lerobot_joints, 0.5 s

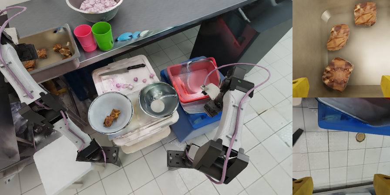R joints -22 73 71 -77 4 -58, 211 -330 182, 15 -13 -98, 56 -80 19, 60. L joints 43 111 140 -82 0 17, 328 528 338, 44 40 -80, 47 -87 -17, 73. Camera -100 -28 840, 46 3 -88, 6 -100 0
{"right_j1.pos": -22.3, "right_j2.pos": 72.7, "right_j3.pos": 70.5, "right_j4.pos": -76.9, "right_j5.pos": 3.8, "right_j6.pos": -58.0, "right_grip.pos": 64, "left_j1.pos": 42.5, "left_j2.pos": 111.3, "left_j3.pos": 140.2, "left_j4.pos": -82.4, "left_j5.pos": 0.3, "left_j6.pos": 17.1, "left_grip.pos": 77}

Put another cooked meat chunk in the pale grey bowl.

{"right_j1.pos": -22.3, "right_j2.pos": 72.7, "right_j3.pos": 70.5, "right_j4.pos": -76.9, "right_j5.pos": 3.8, "right_j6.pos": -58.0, "right_grip.pos": 63, "left_j1.pos": 43.0, "left_j2.pos": 117.8, "left_j3.pos": 147.3, "left_j4.pos": -81.5, "left_j5.pos": 1.1, "left_j6.pos": 19.5, "left_grip.pos": 78}
